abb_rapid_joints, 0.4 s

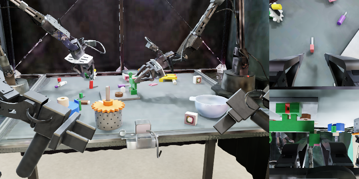R joints -7 8 52 -18 -38 9, 7 -31 90, -9 91 -40, -100 -10 -1, 19. L joints 21 -11 51 29 25 -48, 160 182 67, 36 -36 -86, -71 -71 0, 44. Camera -1022 106 369, 95 -11 -30, -12 -99 0
T_ROB_R: MoveAbsJ [-6.5,8.2,52.0,-17.9,-38.1,9.5], vmax, fine, tool0;
T_ROB_R: g_MoveTo 19.4;
T_ROB_L: MoveAbsJ [21.0,-11.5,51.0,28.9,24.8,-47.6], vmax, fine, tool0;
T_ROB_L: g_MoveTo 44.1;

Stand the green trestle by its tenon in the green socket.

T_ROB_R: MoveAbsJ [-6.4,10.5,52.0,-16.7,-38.7,8.6], vmax, fine, tool0;
T_ROB_R: g_MoveTo 0.0;
T_ROB_L: g_MoveTo 44.7;
